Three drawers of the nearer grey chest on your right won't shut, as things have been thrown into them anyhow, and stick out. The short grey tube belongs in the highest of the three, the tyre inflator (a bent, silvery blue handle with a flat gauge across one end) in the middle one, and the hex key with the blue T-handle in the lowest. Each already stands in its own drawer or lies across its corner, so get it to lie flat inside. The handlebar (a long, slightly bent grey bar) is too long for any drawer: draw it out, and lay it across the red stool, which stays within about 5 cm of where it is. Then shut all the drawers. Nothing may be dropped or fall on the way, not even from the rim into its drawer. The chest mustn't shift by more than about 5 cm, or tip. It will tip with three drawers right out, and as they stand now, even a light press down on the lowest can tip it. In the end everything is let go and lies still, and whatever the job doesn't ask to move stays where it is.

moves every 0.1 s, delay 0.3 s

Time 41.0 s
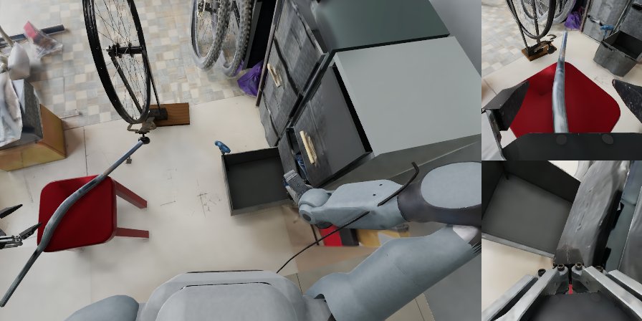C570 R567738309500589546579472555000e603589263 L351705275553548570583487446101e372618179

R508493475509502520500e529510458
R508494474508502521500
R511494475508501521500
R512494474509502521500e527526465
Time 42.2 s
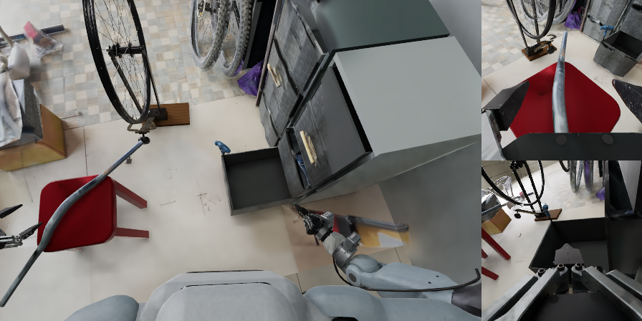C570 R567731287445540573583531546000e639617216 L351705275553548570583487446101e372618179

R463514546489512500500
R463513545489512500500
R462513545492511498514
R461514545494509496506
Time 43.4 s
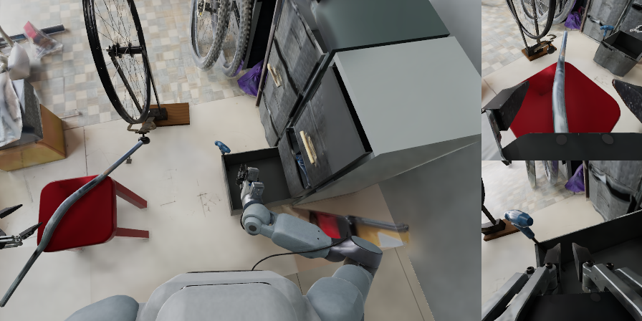C570 R517756335490554584599517500020e608706238 L351705275553548570583487446101e372618179

R473512510511497488511e467515504
R483512506507498491506e476511499
R493507504503499496500
R497505501
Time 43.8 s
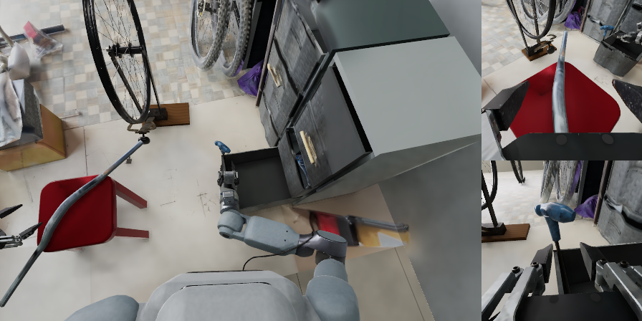C570 R500761340495534594600495507040e589716243 L351705275553548570583487446101e372618179

hold
hold
hold
hold
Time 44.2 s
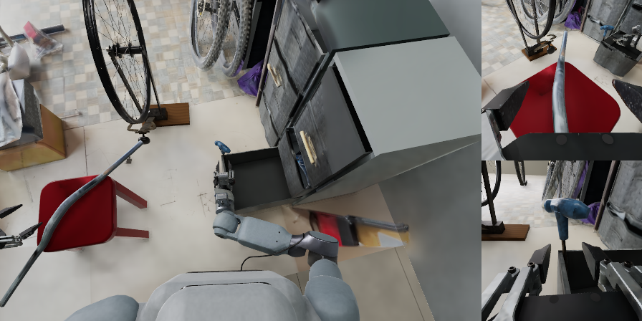C570 R498763341495530595599490508044e584718242 L351705275553548570583487446101e372618179

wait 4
R499504513500506500500
R498508525500511500500
R499508532501513500500
R504511533500514499500e454507507
R506509524500510498500e466504504
R508507515500507498500
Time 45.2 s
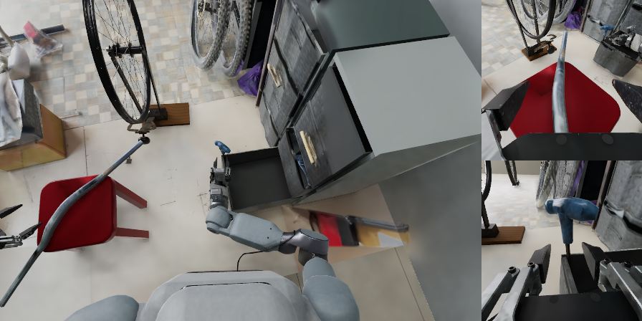C570 R495764345501530595600490502044e577720244 L351705275553548570583487446101e372618179

R508505508500504499460
R503500504500501500460
R502500502500500500468
R501500502501500500482
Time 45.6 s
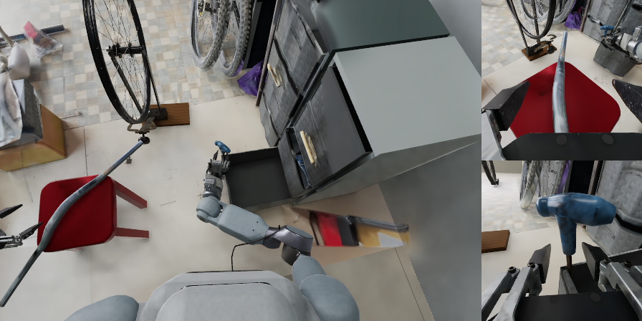C570 R496768355516530594599489487038e563721246 L351705275553548570583487446101e372618179

R501499501501500500482
R501499501500500500482
R506493499
R511488496
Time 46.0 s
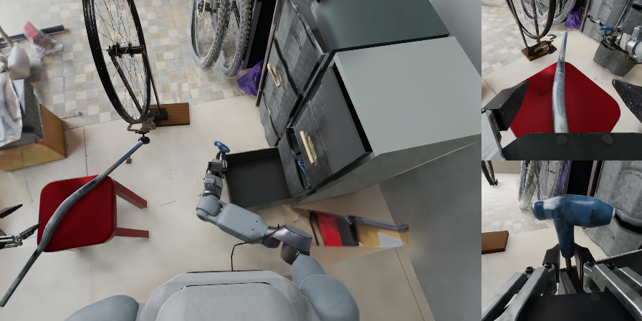C570 R496768356516530594598489487019e563721247 L351705275553548570583487446101e372618179

R512486495
R509488494
R505493497
R503497499
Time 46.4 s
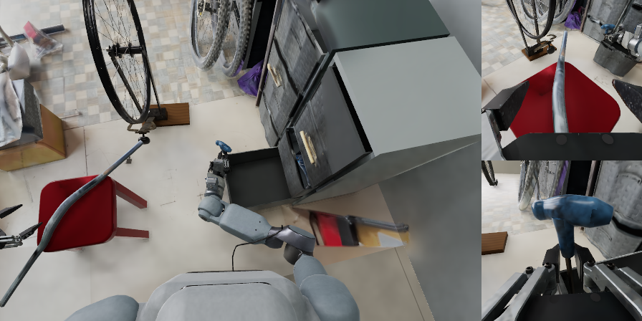C570 R499765355516530594598488487019e565721246 L351705275553548570583487446101e372618179

R502499499
R503500499
R503500500
R503500500
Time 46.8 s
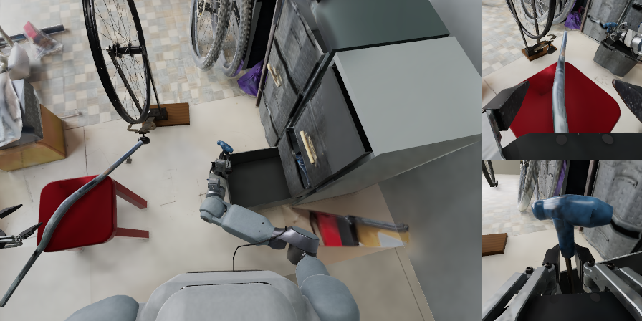C570 R500763354516530594599489487019e568721246 L351705275553548570583487446101e372618179

hold
hold
hold
hold
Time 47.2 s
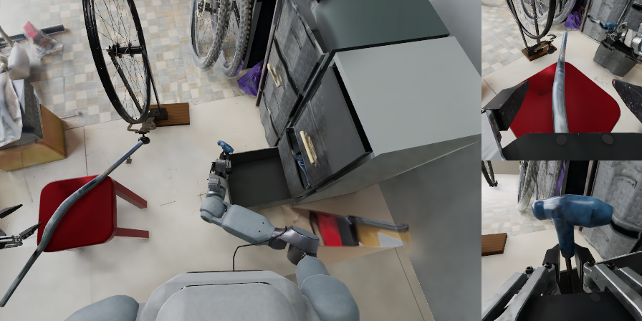C570 R501763354516530594599489487019e569721245 L351705275553548570583487446101e372618179

R505497491498495502490
R509494482495489503490
R515491472492481505490
R514486465491476507490
R517484462492476506490e580463472
R513482462492475505490e572456473
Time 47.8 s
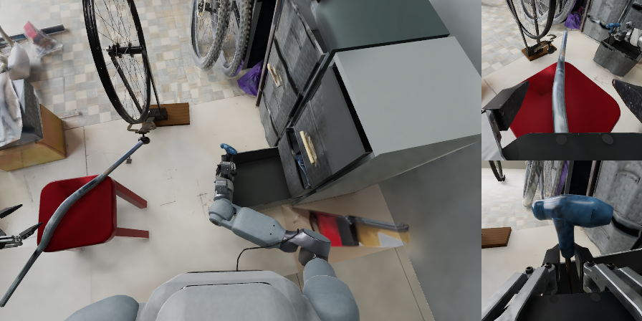C570 R504763349505536593600491499019e582718242 L351705275553548570583487446101e372618179

R514486463494474501490
R515487466496474498490
R511491470499475494490
R509493474502475491490
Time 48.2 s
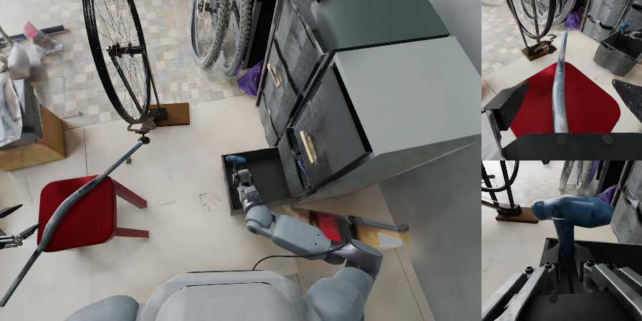C570 R512759334469547583594499535019e613702234 L351705275553548570583487446101e372618179

R506497476504476489490
R507499479505477488490e515474493
R505499479505477488490e511479493
R507498482506478489490
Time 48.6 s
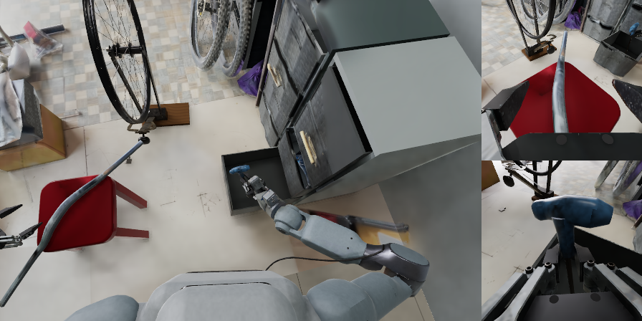C570 R516755323447550569576492564019e629683231 L351705275553548570583487446101e372618179

R506498482506477489490
R507499482506477488490
R508501483505478487490
R507503484505479486490
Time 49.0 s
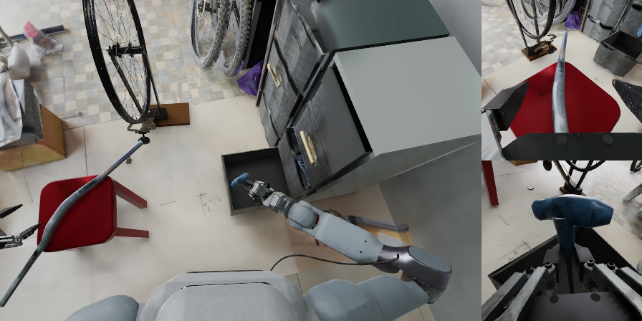C570 R519755315435555553547475584019e635673229 L351705275553548570583487446101e372618179

R508510490504481484490
R507516493502483481490
R506526503500488478490
R505532509499492476490e481529529
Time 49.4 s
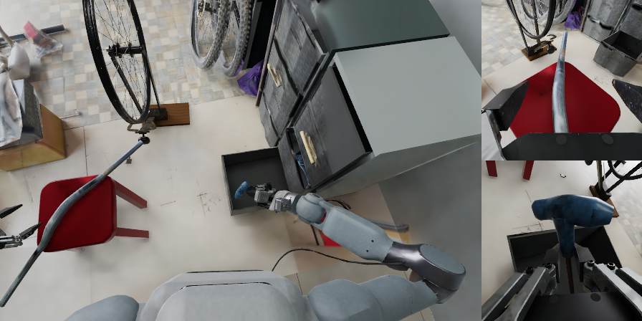C570 R522756306433566533506460592019e636667231 L351705275553548570583487446101e372618179

R505538516498497475490e473536536
R504541521497501475490
R504543522496502475490
R506545522496503475490
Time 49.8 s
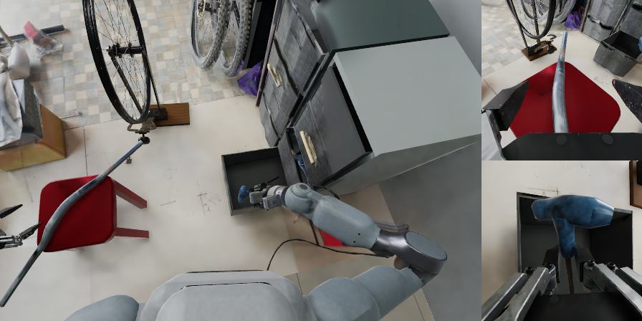C570 R526768308455586524477463590019e630674241 L351705275553548570583487446101e372618179

R509541518494504479490e452536529
R510537513491505483490e452543512
R512537505484509487490
R513537502479510489490
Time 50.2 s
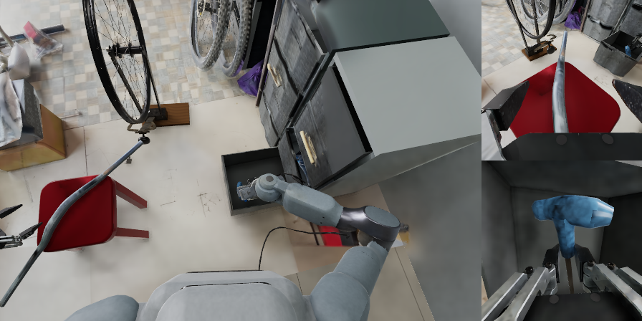C570 R528785316490597521468476592019e613686260 L351705275553548570583487446101e372618179

R517530502477510492490
R519526498476511495490
R518527497480510496490
R515529498484509497490
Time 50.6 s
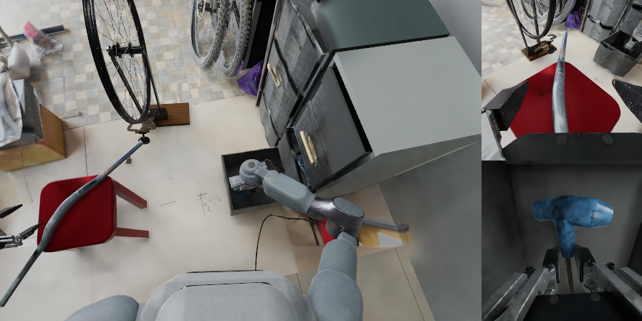C570 R532800317509600497475505597019e594697268 L351705275553548570583487446101e372618179

R510531497491506498490
R507532500497503498490
R503525498e481502504
R501516497e488499505
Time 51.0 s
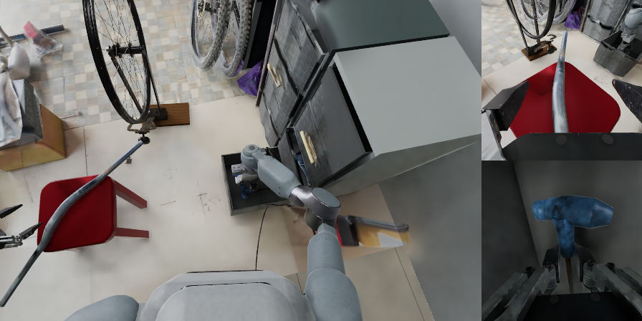C570 R536810316512595472485530594019e579698274 L351705275553548570583487446101e372618179

R504506501500501499516
R501501501500501500516
R500500500500500500513
R500500499500500500505
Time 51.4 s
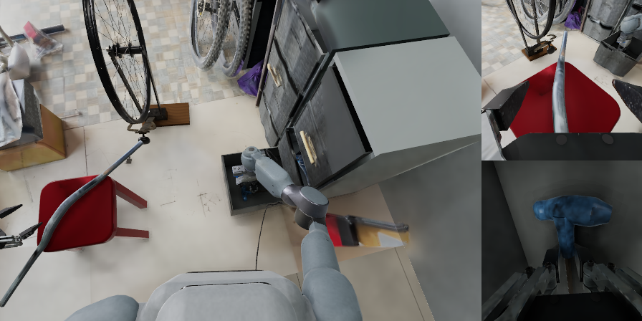C570 R538820316512594469488532594019e571700275 L351705275553548570583487446101e372618179

hold
hold
hold
hold
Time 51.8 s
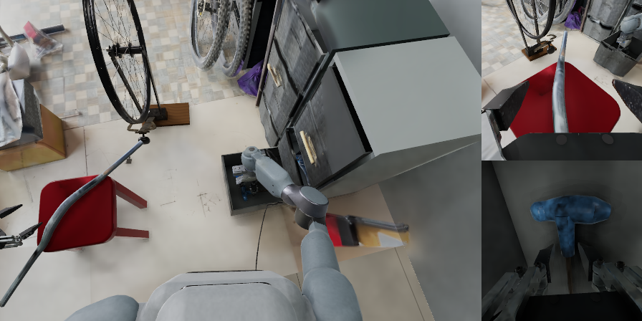C570 R538820316512594469488532594034e571699276 L351705275553548570583487446101e372618179

R498487504
R497473509
R491459516500498500500
R487454517500495500500
R476451519499487499489
R470451519499481498489e477467529
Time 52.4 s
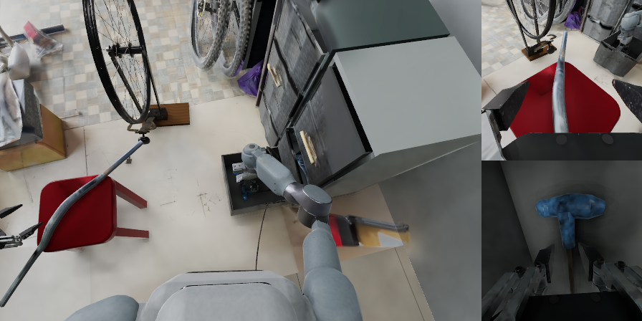C570 R537813318512594468489533594034e572697278 L351705275553548570583487446101e372618179

R459452519500478499483e471457533
R463453519501476498489
R459457513506478503489
R454461506511481510494
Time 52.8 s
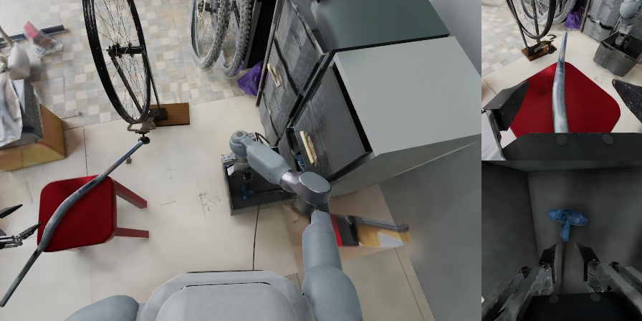C570 R526793324519593470471535589023e569686286 L351705275553548570583487446101e372618179

R452470496514484514500e527474506
R450475491516485517500e529479502
R463496485514480510500
R472515482513477503500
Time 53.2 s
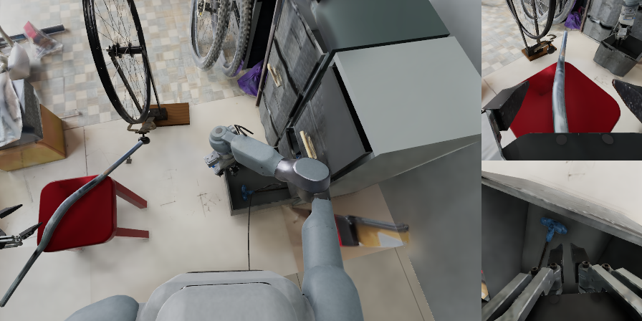C570 R509777328517597486445522581011e566673293 L351705275553548570583487446101e372618179

R482531479510477497495
R490539480509477493495
R507529489506485494492
R520515495502492496500
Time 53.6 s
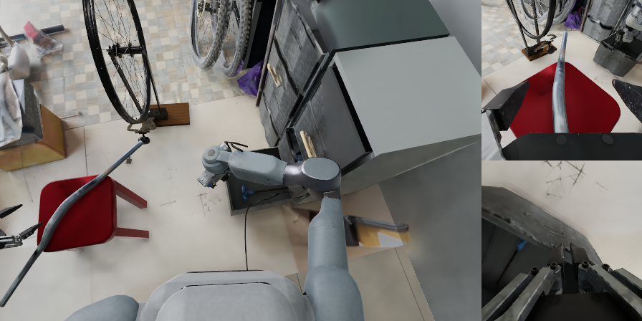C570 R495778325506599509423499564009e571670293 L351705275553548570583487446101e372618179

R532504509503494493500
R536500514503493489500e506498500
R545499520505493485500e502496501
R549500522505493483500
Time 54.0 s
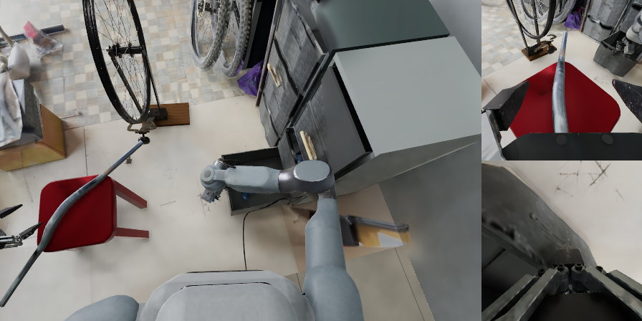C570 R497787321510598518413500549000e569672293 L351705275553548570583487446101e372618179

R550499522505491482500
R549498524506491482500
R549498523506491481500
R549498523506490481500
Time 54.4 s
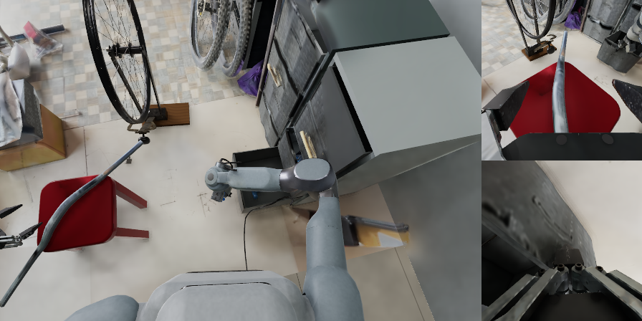C570 R514788328527592527408516537000e569670294 L351705275553548570583487446101e372618179

R549498523506490481500
R550497522506491481500
R550497522506491482500
R549497522506491482500e501508497
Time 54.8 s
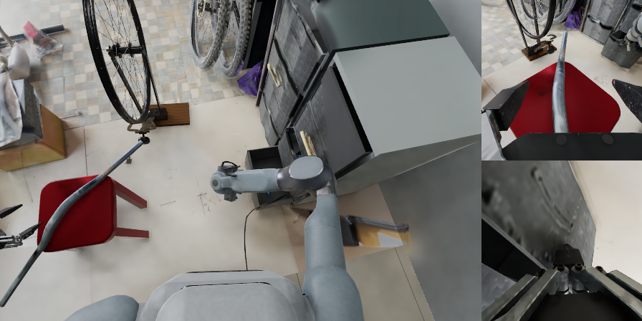C570 R530787336542582538410534527000e566667295 L351705275553548570583487446101e372618179

R549498521506491482500e502511496
R549499518505492482500
R542498514503495487500
R532498511502498492500
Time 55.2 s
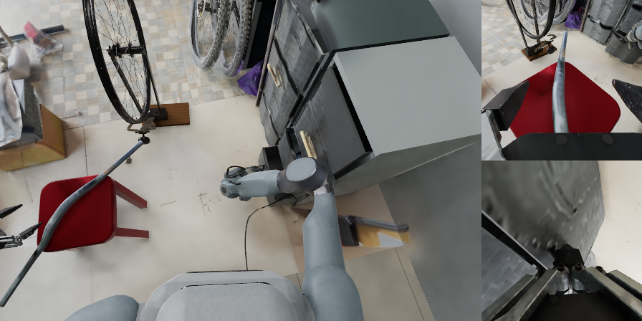C570 R550786347555563554419555517000e565668295 L351705275553548570583487446101e372618179

R520498508502499497500
R516499504
R510499502e510502497
R510498501e508502498
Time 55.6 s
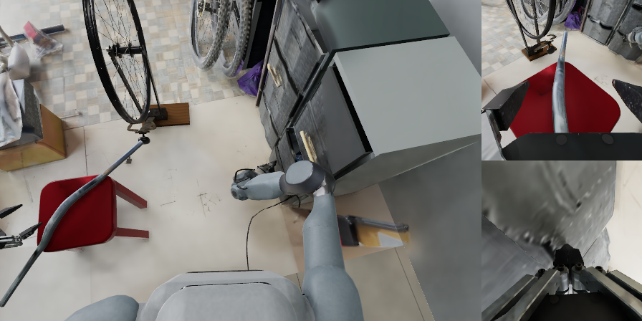C570 R563786352560553561426566515000e566671294 L351705275553548570583487446101e372618179

R503497499
R495497498
R496498498
R497500500
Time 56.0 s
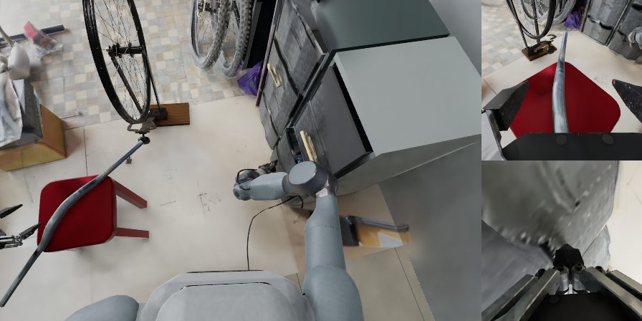C570 R565787353558553562426566514000e568671294 L351705275553548570583487446101e372618179

hold
hold
hold
hold
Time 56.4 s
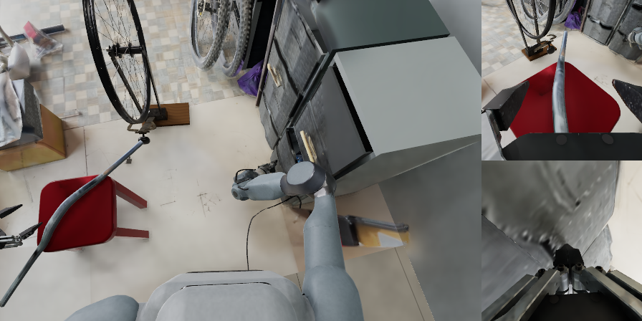C570 R564786352560551561427567516000e567672294 L351705275553548570583487446101e372618179

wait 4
R489500499500499500519
R478500498500498500519
R476500498499495500537
R482500499500493500526
R485500500500491500537
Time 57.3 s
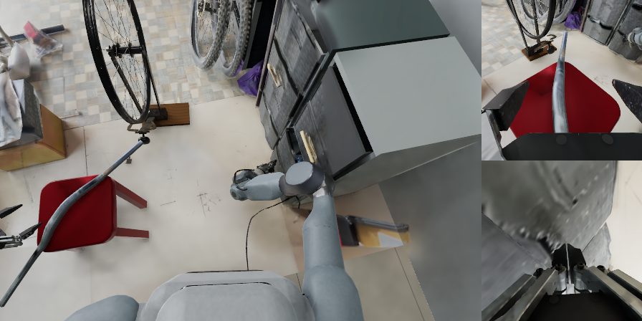C570 R563786352560551562427567515003e566672294 L351705275553548570583487446101e372618179

R485500500500490500525e505501499
R485499500500491500536e507502498
R488501497499492500525
R487501498500492500534
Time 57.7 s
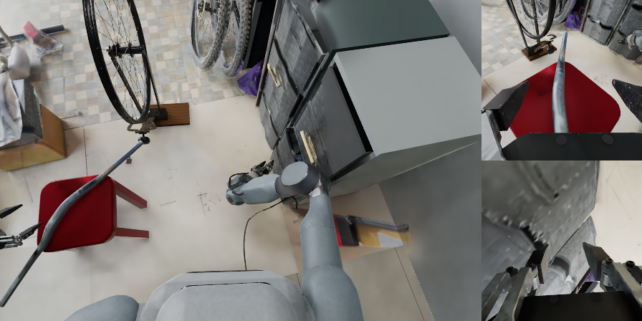C570 R553786352553551568426567507052e563672294 L351705275553548570583487446101e372618179

R489501499500492500522
R493500500500495500513
R497499500e505502499
Re505502498
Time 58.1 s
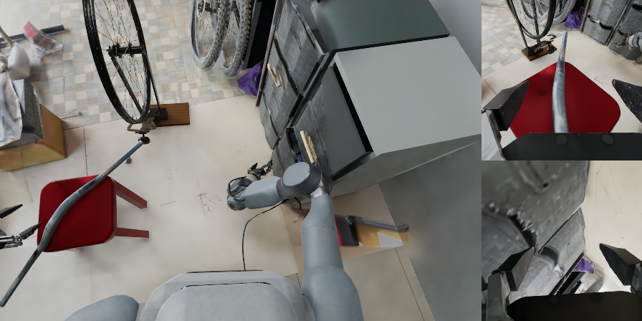C570 R547786351544551573426567498093e564672294 L351705275553548570583487446101e372618179

hold
hold
hold
hold
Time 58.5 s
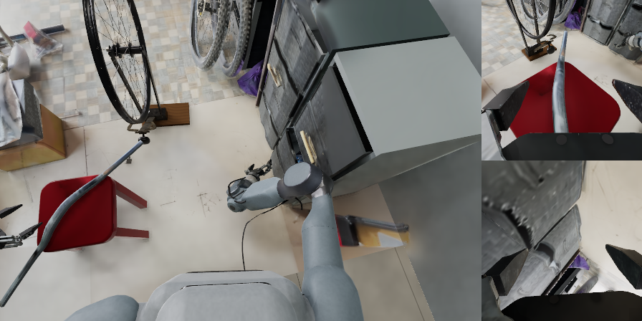C570 R546786351542551575426567496101e565673293 L351705275553548570583487446101e372618179

hold
hold
hold
hold
hold
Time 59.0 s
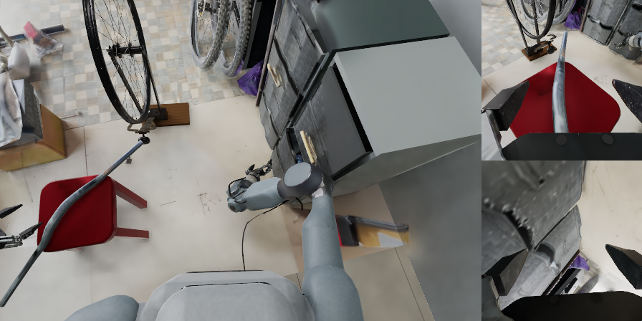C570 R546786351542551575426567496101e565673293 L351705275553548570583487446101e372618179

hold
hold
hold
hold
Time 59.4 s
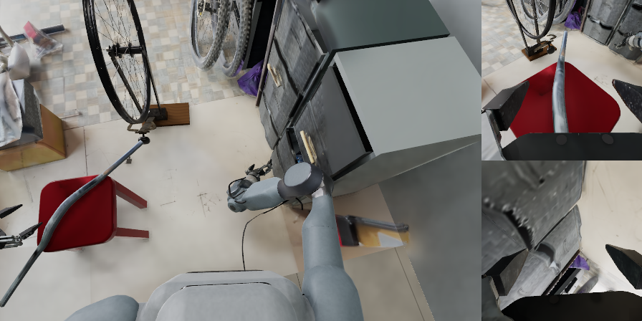C570 R546786351542551575426567496101e565673293 L351705275553548570583487446101e372618179

hold
hold
hold
hold
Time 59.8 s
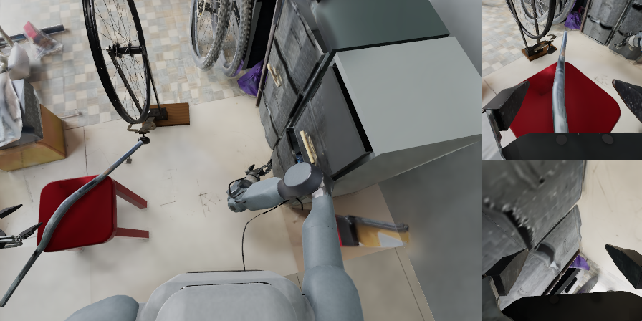C570 R546786351542551575426567496101e565673293 L351705275553548570583487446101e372618179

done
